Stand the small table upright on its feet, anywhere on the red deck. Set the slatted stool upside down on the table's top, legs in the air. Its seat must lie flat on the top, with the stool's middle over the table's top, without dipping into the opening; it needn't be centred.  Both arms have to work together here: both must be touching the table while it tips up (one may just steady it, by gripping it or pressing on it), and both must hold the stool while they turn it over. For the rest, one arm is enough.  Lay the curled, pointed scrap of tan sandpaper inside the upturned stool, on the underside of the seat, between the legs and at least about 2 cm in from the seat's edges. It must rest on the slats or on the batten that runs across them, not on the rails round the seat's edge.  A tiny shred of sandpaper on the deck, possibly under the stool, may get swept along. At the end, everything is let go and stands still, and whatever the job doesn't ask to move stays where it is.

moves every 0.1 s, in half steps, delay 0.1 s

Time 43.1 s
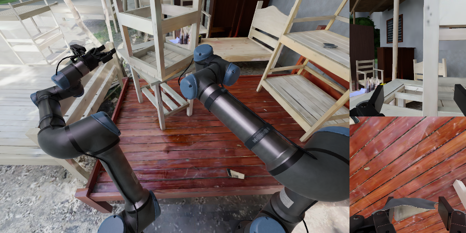C546 R540637410515597518415503552059 L411581461557483580581498442088

R483344542526428529490
R481350541533428522490
R481350541537430520490
R478358539542430515490
R478362539544432515490
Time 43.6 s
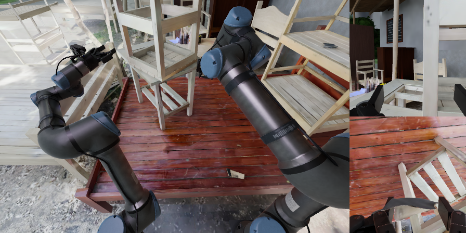C546 R536603419479590539402479495059 L411581461557483580581498442088

R475374539548434510490
R475378539551436508490
R465394544555438503490
R458404549559440501490
R426470573546458500490
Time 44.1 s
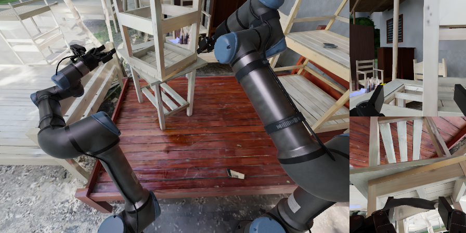C546 R529575428450569552421487441059 L411581461557483580581498442088

R404522592532472500490
R386574606514488500490
R386582606506494499490
R387586602
R391582600
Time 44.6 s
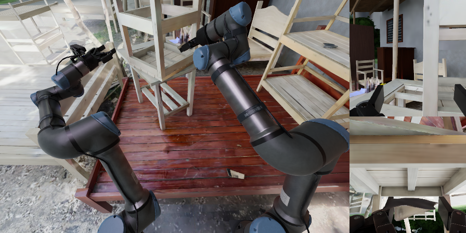C546 R507583450440559555432500427059 L411581461557483580581498442088

R409570583
R422558572
R442544553
R451536544
R465528530
